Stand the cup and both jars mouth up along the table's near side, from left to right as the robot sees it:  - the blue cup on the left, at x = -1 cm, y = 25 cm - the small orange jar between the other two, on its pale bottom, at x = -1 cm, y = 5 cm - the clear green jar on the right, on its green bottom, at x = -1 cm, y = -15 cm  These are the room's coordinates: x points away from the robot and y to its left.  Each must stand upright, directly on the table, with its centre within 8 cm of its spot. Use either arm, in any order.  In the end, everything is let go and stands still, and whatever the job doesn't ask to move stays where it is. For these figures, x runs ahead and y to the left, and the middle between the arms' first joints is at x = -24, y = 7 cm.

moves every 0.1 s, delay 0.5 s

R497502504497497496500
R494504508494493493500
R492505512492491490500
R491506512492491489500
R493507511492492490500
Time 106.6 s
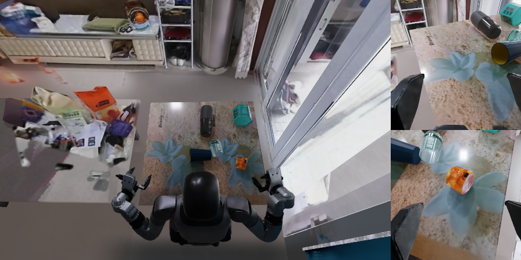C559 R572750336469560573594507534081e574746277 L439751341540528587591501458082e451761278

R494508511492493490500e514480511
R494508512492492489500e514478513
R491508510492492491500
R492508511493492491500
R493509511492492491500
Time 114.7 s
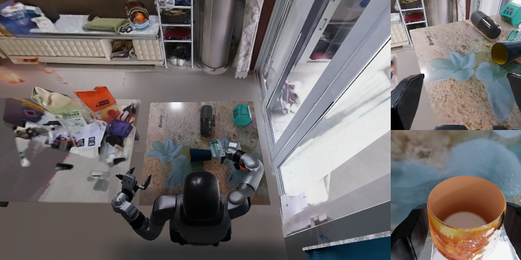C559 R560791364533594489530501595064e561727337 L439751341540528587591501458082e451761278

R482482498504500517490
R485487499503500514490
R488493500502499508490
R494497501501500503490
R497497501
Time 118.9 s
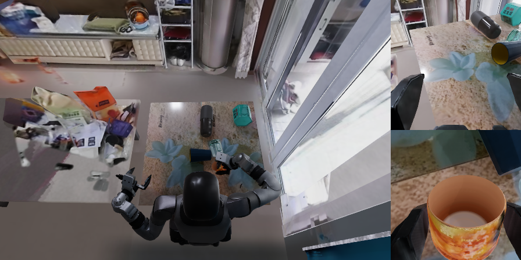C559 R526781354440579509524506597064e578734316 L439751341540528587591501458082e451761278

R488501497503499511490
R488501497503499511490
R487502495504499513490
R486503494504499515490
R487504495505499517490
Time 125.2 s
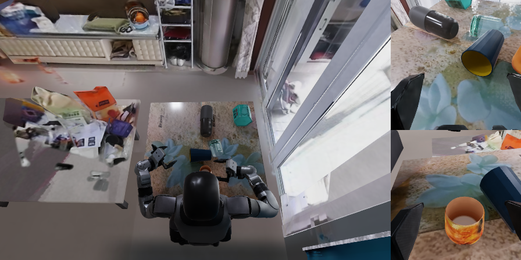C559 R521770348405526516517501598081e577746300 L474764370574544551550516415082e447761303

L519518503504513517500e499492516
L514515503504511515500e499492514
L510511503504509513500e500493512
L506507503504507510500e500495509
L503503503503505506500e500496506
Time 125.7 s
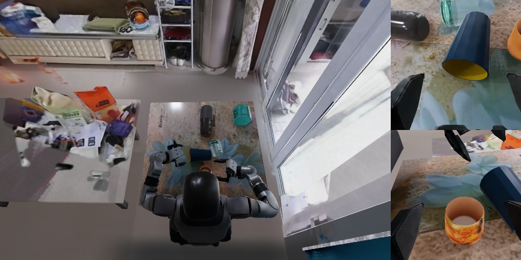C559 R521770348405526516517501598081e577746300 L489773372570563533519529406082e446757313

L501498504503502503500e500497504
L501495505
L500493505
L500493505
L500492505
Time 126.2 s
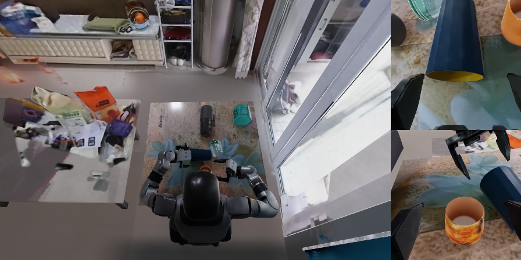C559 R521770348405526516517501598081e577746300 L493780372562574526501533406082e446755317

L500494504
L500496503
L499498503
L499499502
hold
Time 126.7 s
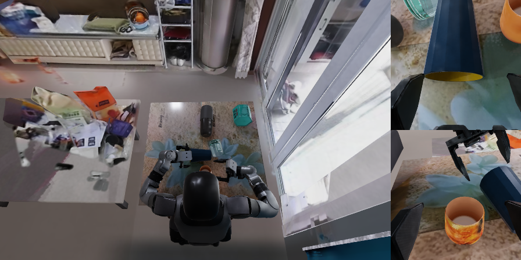C559 R521770348405526516517501598081e577746300 L493780372561574527500534406082e446755317

hold
hold
L504504503500501499500
L508507505500501498500
L510510506500501497500
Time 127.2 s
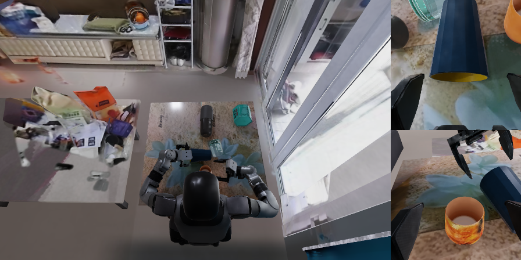C559 R521770348405526516517501598081e577746300 L493779373561574528500536407082e446755318

L511511505499501497500
L512511506499502497500
L512510506500502497500
L512512505500502497500
L513512504500502497500
L513511503500502497500
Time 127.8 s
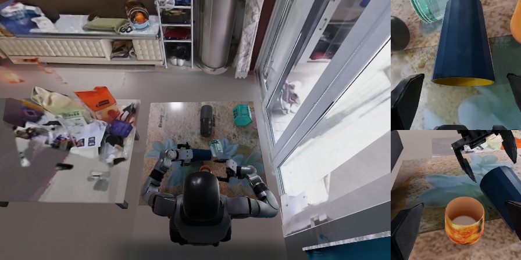C559 R521770348405526516517501598081e577746300 L495781375563572528501536407082e448755319

L512511503500502498500
L512510502500502498500
L511509502
L510508501
L510507501
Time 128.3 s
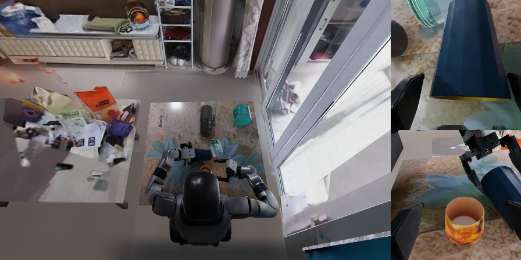C559 R521770348405526516517501598081e577746300 L499786378567569528502536407082e452756321

L509505500
L507503499499502499500
L505502498
L505500498
L506499498500502499460
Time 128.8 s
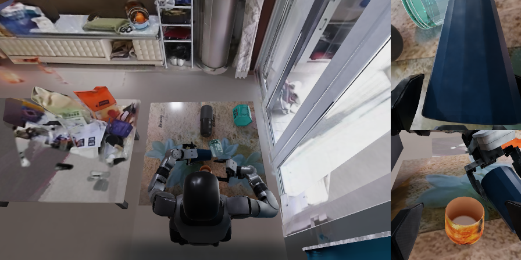C559 R521770348405526516517501598081e577746300 L502789380568568528502536407082e454756323

L506499498500502499460
L506499497500501499460
L504499498500501499460
L503499499500501499460
L500494498
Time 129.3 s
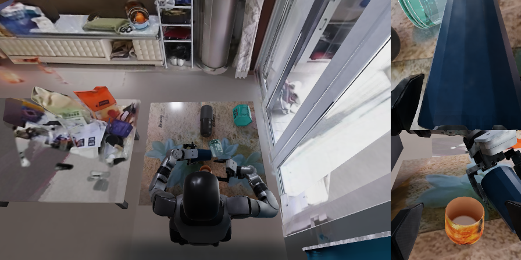C559 R521770348405526516517501598081e577746300 L503790380568568527501536407075e455756323

L496487497501502501490
L493480496504504504490
L489479496506506507490
L492486497505504505490
L494494499503502503490
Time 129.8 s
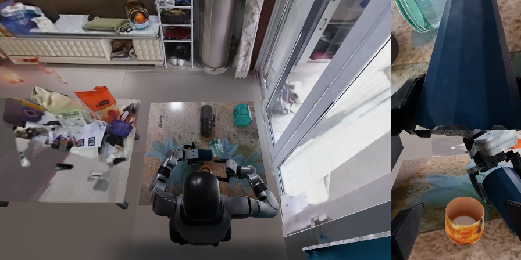C559 R521770348405526516517501598081e577746300 L504790379569568526500536407075e455756323

L497498501
L496500501
L496501502
L496501502
L497500502
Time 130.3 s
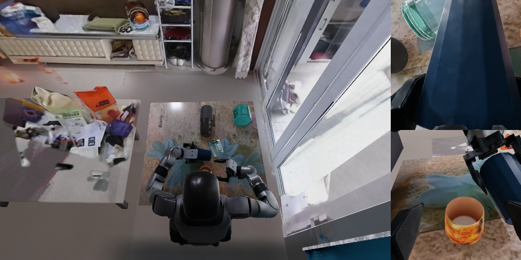C559 R521770348405526516517501598081e577746300 L502783378567570525491541409075e452755323

L498500501
hold
hold
hold
hold
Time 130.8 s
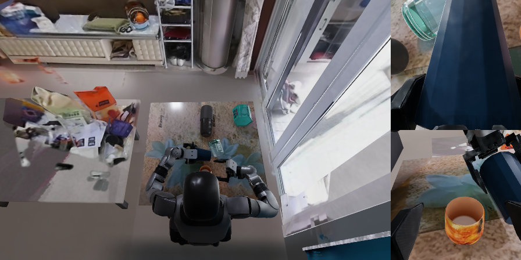C559 R521770348405526516517501598081e577746300 L502783378567570525491541409075e452754323

L496494498503504504490
L492488496506508508490
L489484493510512512490
L490482491512515513490
L489483490512516513490
L488483490512516513490
L487485489512516513490
L486486489512516513490
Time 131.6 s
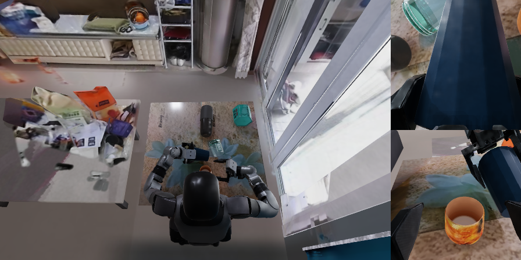C559 R521770348405526516517501598081e577746300 L498781377563573525485544412075e449753323

L486489491511514512490
L487491492510512511490
L489493494508510509490
L488494493508510509490
L486495493508510509490
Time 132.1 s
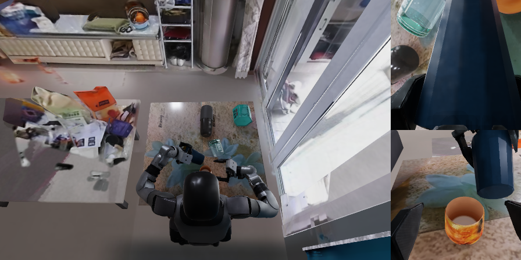C559 R521770348405526516517501598081e577746300 L491774373553581526454554430075e442748322

L487496493508509509490
L487496494508509509490
L486497494509510509490
L487497495508509508490
L487498494508510509490
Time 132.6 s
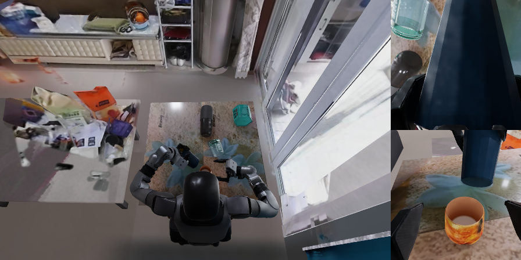C559 R521770348405526516517501598081e577746300 L485771370545584529435554447075e437743320

L486498494508510510490
L486500495507509509490
L487500495508509508490
L486501494509510509490
L487501495508508509490
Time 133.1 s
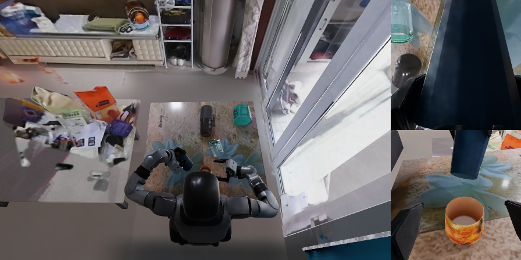C559 R521770348405526516517501598081e577746300 L480770367539586534421550464075e433740316

L487501496509509509490
L486502496510510510490
L487502497508508509490
L487502497508509510490
L486504496509510511490
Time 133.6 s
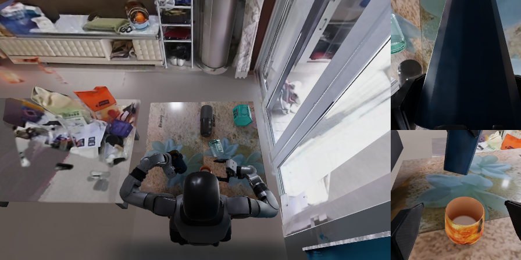C559 R521770348405526517517501598081e577746300 L474770364532586539410541484075e430736313

L487504497507508509490
L488504498509509510490
L486506498511510512490
L488506498508507510490
L488504501509508510490
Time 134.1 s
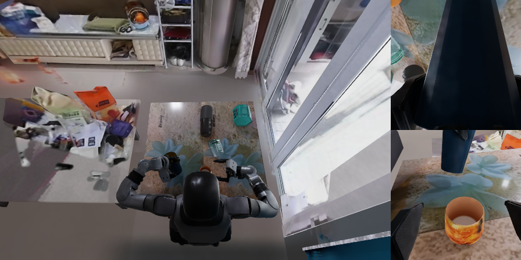C559 R521770348405526517517501598081e577746300 L470772361528585545405530503075e428735308

L489507500510510511490
L487512498511512514490
L489511499512512514490e499501485
L491510502509507509490e499501490
L494511503505502505490
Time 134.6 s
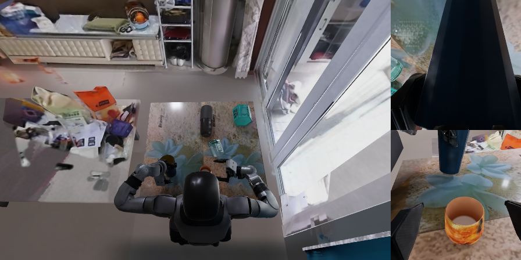C559 R521770348405526517517501598081e577746300 L467774360525582552404516521075e427735303

L495511503
L495514499
L494515496497499501490
L495515494496499501490
L494515492495498502490
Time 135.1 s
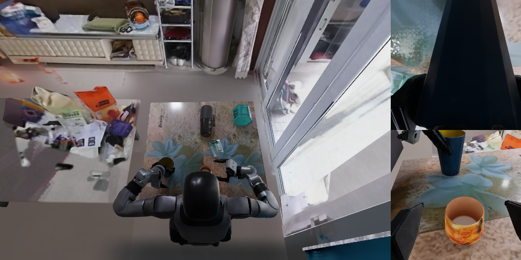C559 R521770348405526517517501598081e577746300 L464778359522577560407499536075e427736299

L494515491494498502490
L494514490494498502514
L494514490494499502508
L494514490494499502506
L496504499
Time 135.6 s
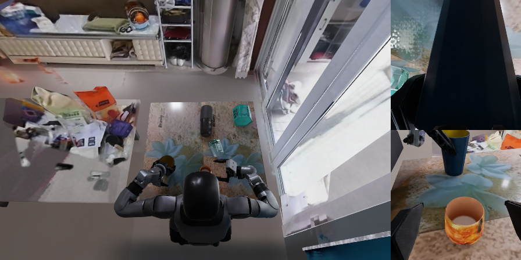C559 R521770348405526517517501598081e577746300 L465778362524573564407498537075e427737299

L497503499
L498502499
L499496497
L498490496
L498475492e493474495
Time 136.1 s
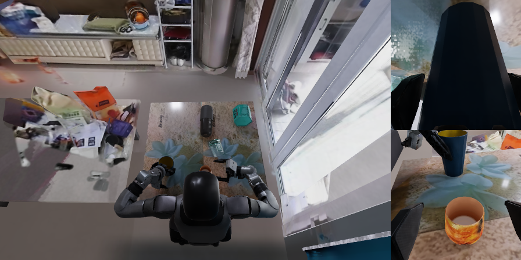C559 R521770348405526517517501598081e577746300 L463781359521577560407498536081e427737298

L497465489e492466492
L499458490
L502455493502500497500
L501454495
L500456496
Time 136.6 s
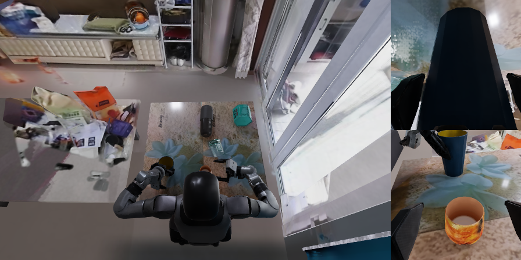C559 R521770348405526517517501598081e577746300 L461779357520578559406497535081e426734297

L500470498
L501485499
L500496500
hold
hold
